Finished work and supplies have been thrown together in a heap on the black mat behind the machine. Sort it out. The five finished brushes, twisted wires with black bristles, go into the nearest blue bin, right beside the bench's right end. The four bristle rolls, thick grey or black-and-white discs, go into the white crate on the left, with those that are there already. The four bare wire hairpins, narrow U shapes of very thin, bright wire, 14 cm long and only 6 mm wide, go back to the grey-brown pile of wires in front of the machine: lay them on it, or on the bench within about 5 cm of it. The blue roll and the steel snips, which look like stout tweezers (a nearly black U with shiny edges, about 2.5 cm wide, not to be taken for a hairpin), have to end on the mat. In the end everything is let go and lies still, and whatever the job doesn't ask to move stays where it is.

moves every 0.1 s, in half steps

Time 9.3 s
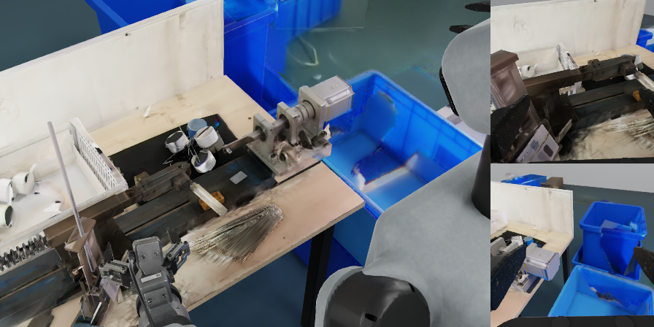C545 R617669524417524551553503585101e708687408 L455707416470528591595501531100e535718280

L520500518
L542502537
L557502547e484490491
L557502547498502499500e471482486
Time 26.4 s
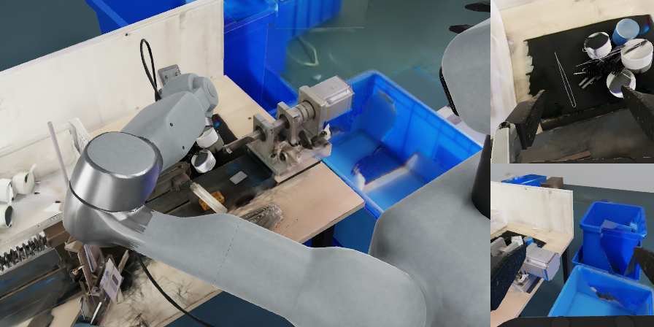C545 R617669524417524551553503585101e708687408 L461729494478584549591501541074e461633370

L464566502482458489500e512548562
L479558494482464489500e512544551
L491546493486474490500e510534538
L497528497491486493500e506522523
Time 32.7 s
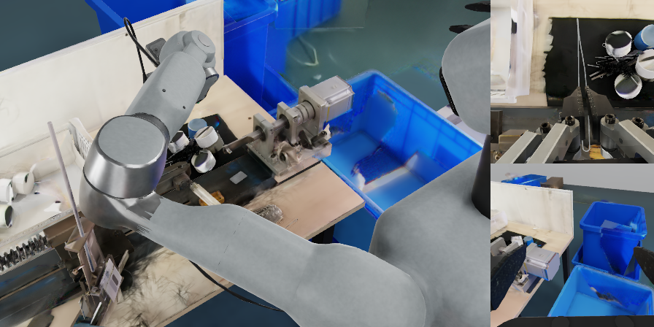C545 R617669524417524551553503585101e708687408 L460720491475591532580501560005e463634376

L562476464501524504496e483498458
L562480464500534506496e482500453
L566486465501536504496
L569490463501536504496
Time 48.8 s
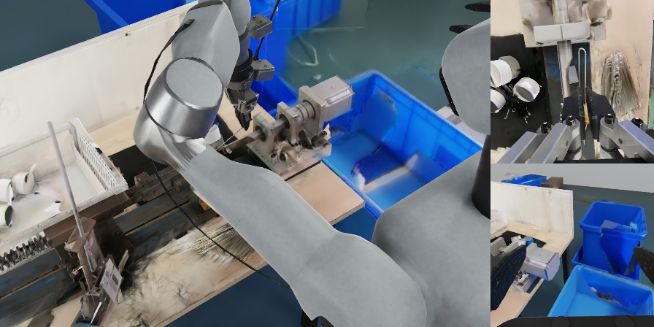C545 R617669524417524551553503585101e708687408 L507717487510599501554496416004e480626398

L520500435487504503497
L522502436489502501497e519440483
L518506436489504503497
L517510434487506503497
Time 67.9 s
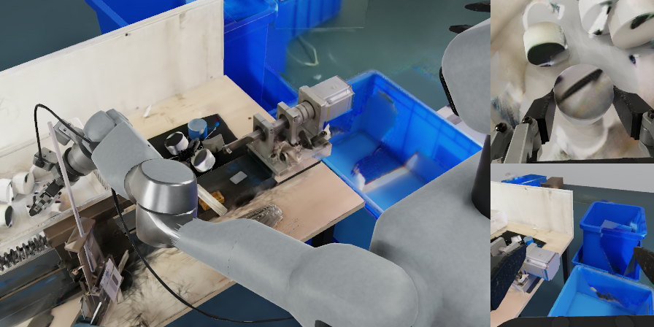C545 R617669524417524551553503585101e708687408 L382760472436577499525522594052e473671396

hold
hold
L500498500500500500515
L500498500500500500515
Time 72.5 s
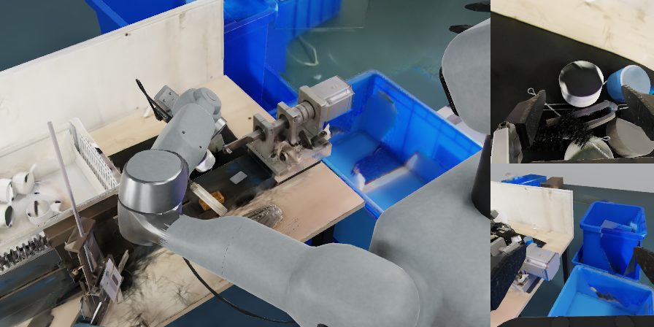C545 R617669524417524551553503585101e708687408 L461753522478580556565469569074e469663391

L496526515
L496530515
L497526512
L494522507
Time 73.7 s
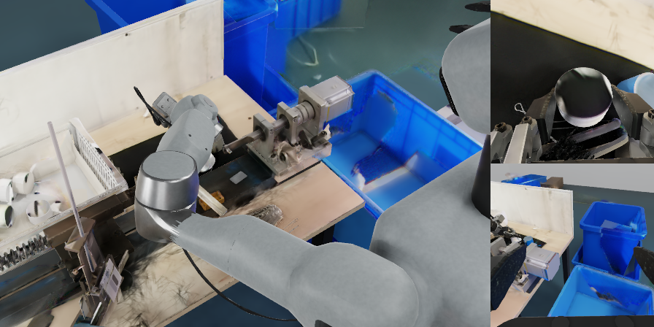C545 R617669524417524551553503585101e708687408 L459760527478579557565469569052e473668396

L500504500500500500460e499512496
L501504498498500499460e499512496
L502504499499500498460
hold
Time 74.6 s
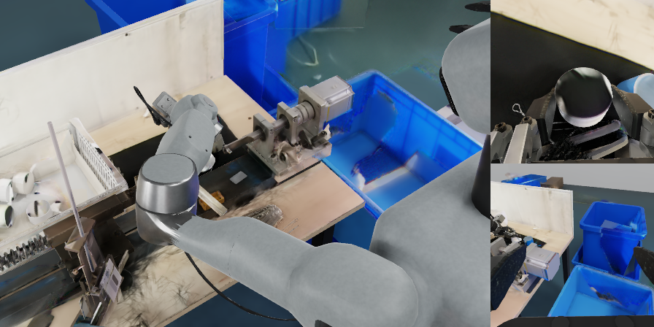C545 R617669524417524551553503585101e708687408 L459761527478580556565469569052e473669396

hold
L501482498
L501462498
L496434499
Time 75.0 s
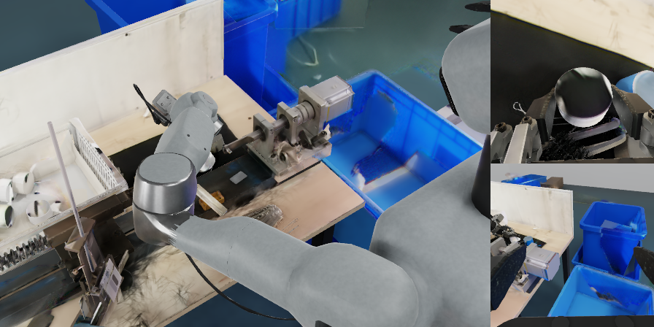C545 R617669524417524551553503585101e708687408 L459758525478581555565470570052e472667395

L489412501
L473402492
L461398483
L453396476
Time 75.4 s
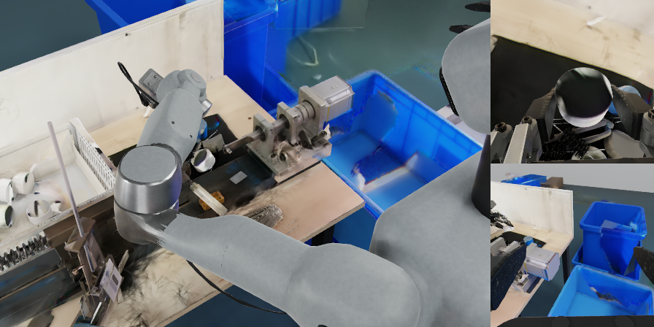C545 R617669524417524551553503585101e708687408 L454741522478581555565470570052e467659389

L455396477
L474434490
L491470502e494498490
L505494504e499506498
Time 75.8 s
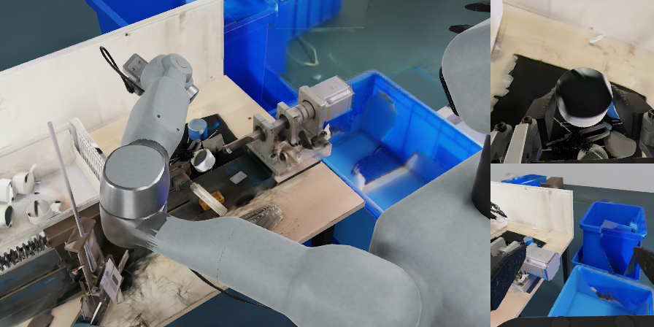C545 R617669524417524551553503585101e708687408 L449731519478580556565470570052e464655385

L503494503
L499492504
L499492504
L499494502
L499494502
L499496502
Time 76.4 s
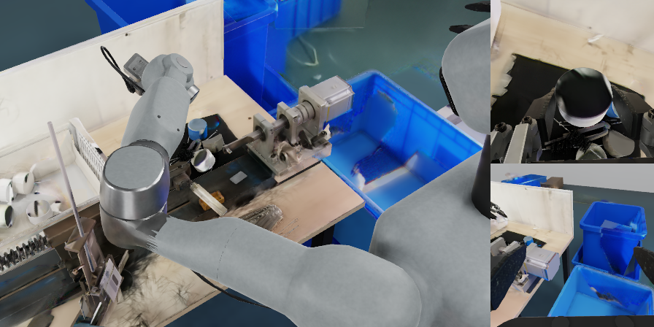C545 R617669524417524551553503585101e708687408 L449730519478580556565469569052e464655385

hold
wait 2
L474494489499498502490
L450490478497494503490
L433488473494490507490
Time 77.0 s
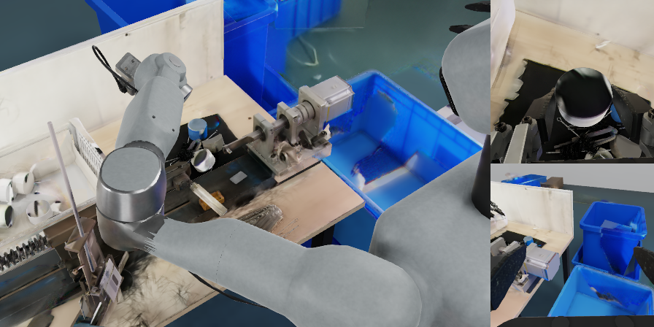C545 R617669524417524551553503585101e708687408 L443729517475580554564471572052e463654383

L434490475493488510490
L438492478493488510490
L437494480493488510490
L435494481493488510490
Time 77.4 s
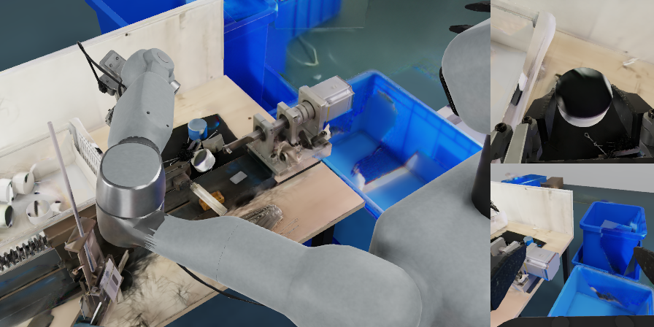C545 R617669524417524551553503585101e708687408 L429727512465581548559479578052e464652384

L436494482493488510490
L435496481493486510490
L435500481493488510490
L435504480493488510490
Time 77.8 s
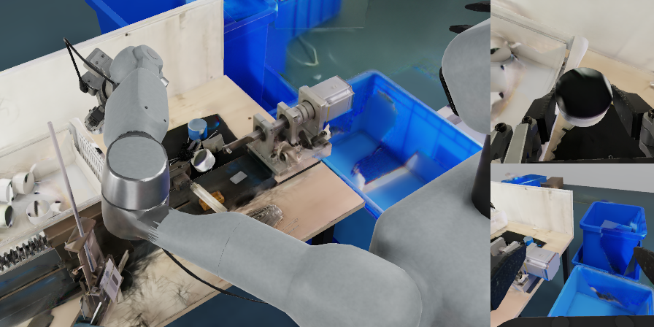C545 R617669524417524551553503585101e708687408 L416726508455580541552487584052e465652387

L433508479491486510490
L435514480492488508490
L438520478492488508490
L437528474493486510490
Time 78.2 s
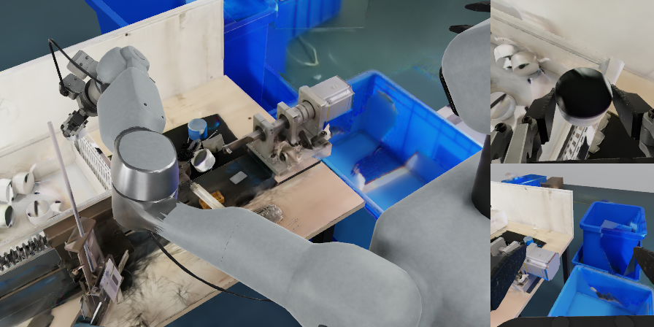C545 R617669524417524551553503585101e708687408 L402728504446578532545494589052e468654391

L443534475493486510490
L451544474492490506490
L454546472495492505490
L457552469497496503490
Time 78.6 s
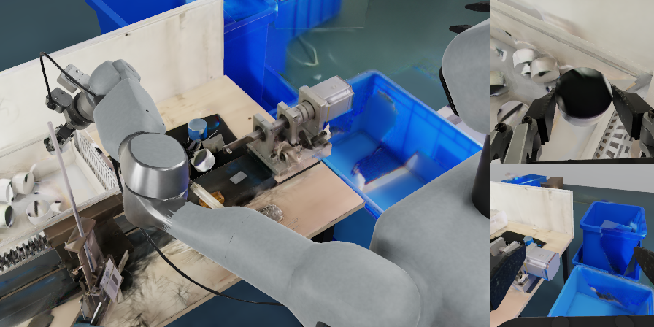C545 R617669524417524551553503585101e708687408 L393735499441577526539499592052e471659395

L464558471
L469562470
L469562468
L483540479
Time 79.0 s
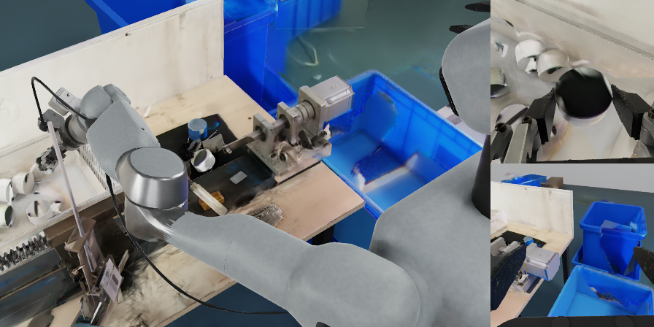C545 R617669524417524551553503585101e708687408 L387746495441577526539500592052e470664394

L488538482
L489538488
L490546483
L494528490
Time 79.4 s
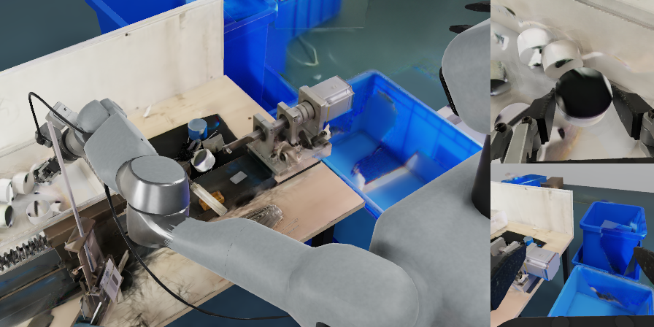C545 R617669524417524551553503585101e708687408 L385753492441577525539500592052e471668393

L497522495
L499522498
L499526496
L499522496
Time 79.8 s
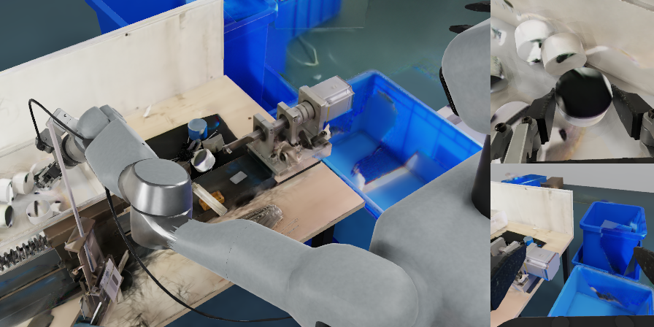C545 R617669524417524551553503585101e708687408 L384756492441577525539500592052e472670394

L499520496
L501520498
L501520498
L501516498
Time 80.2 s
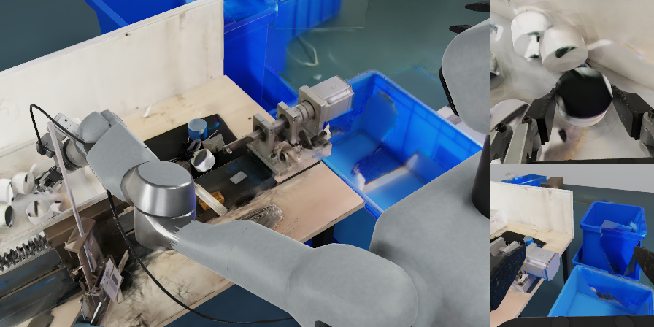C545 R617669524417524551553503585101e708687408 L384759491441577525539500592052e473672395

L499510496
L501506498
L501504498
L501504498
L502504499
L501504498
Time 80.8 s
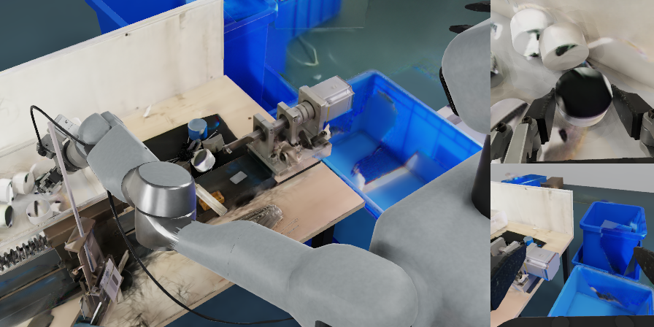C545 R617669524417524551553503585101e708687408 L384760491441576525539500592052e473672395

L501504498
hold
hold
hold
L500500500500500500514
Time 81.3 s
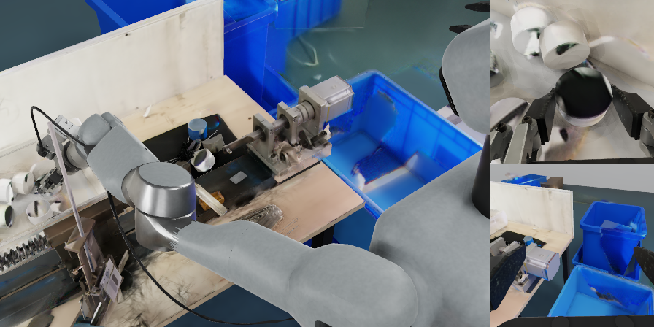C545 R617669524417524551553503585101e708687408 L384760491441577525539500592052e473672395

L500498500500500500514
L500492500500500500512
L500486500
L500442500
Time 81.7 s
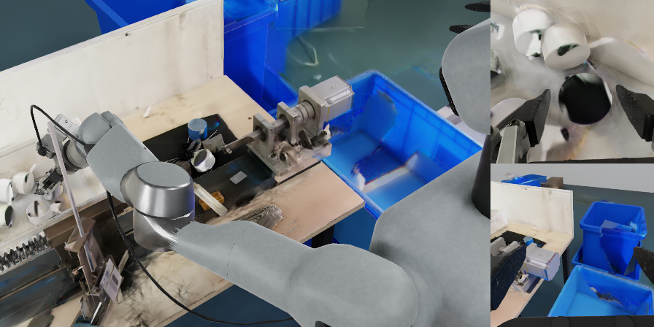C545 R617669524417524551553503585101e708687408 L384758490441577524539501592065e471670394

L503402503
L523384508501502498500
L545392509499504496500
L564402508500508492507
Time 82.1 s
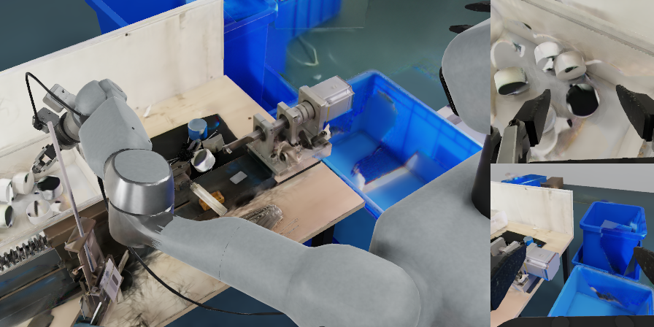C545 R617669524417524551553503585101e708687408 L389738490442578524539501592066e465658387

L571406506498508491507
L574408504498508491508
L578410510498508491505
L546444507499506496500
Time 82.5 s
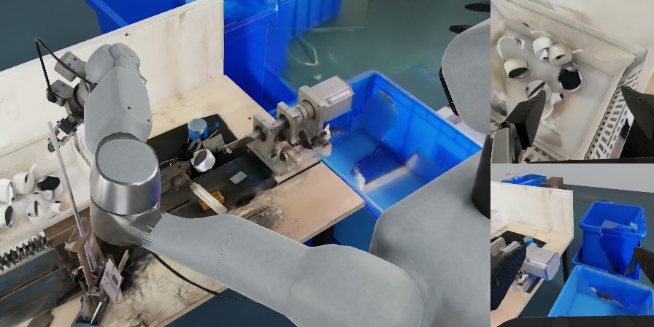C545 R617669524417524551553503585101e708687408 L402721490448582524543501590074e462648381

L515476506
hold
hold
hold
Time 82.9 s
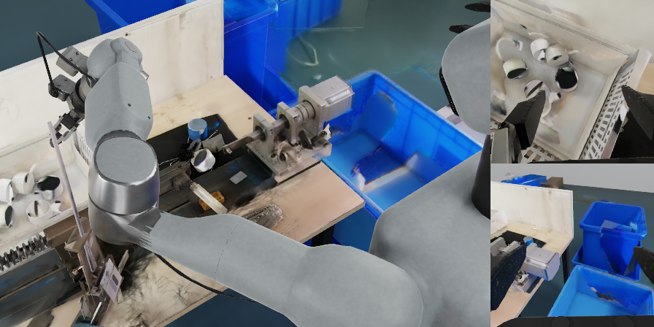C545 R617669524417524551553503585101e708687408 L403720490448582525544500590074e463647382

hold
L543514533498512499500e508500515
L656552602495542495500e530502554
L799596662489574488500e558506595
L724574605490552493500e544508571
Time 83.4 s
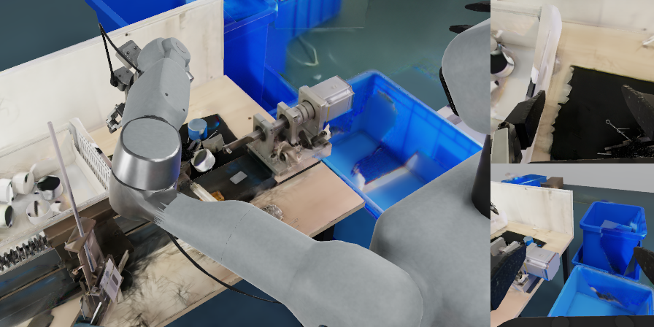C545 R617669524417524551553503585101e708687408 L440731511462585536570501571074e469647392

L742584571488554490500e551508569
L770596552485562487500e559508571
L717570534488546490500e549508555
L617542506493524496500e527506529
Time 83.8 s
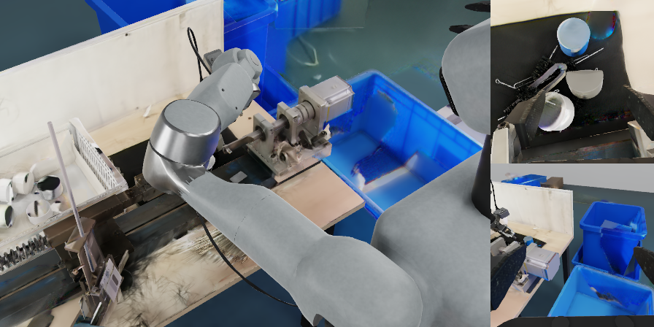C545 R617669524417524551553503585101e708687408 L484746520481590539590500544074e479649404

L525516499498508499500e508500508
L522508502
hold
hold
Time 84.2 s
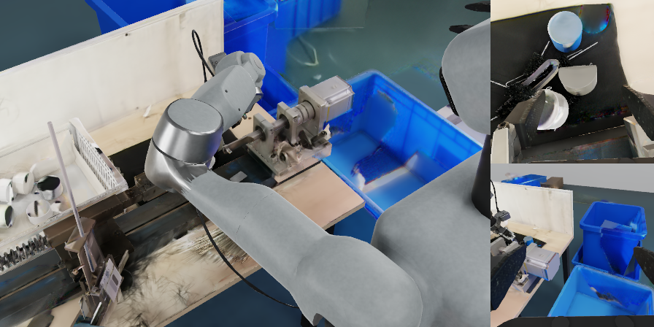C545 R617669524417524551553503585101e708687408 L487747520482590539591500541074e480649405

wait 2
L495518511498488506493
L490538520497476512493
L502536515496484507495
L497532510e513540512
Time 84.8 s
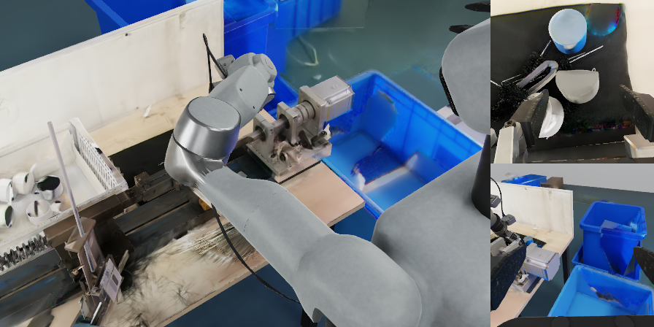C545 R617669524417524551553503585101e708687408 L486752524474590535587506550068e486654411

L483528510e501540502
L495536505
L500528506
L500522506
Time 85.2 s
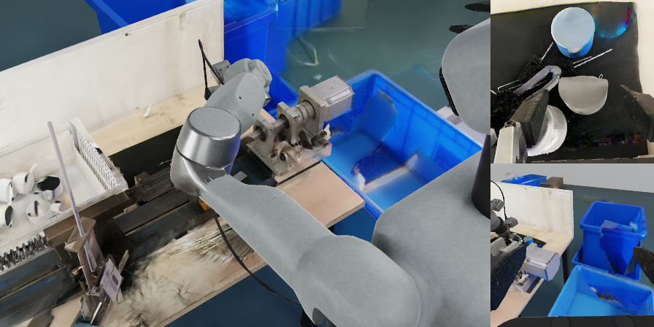C545 R617669524417524551553503585101e708687408 L484757525474590535586505551068e487659411

L497518503
L497518503
L499518504
L499518504
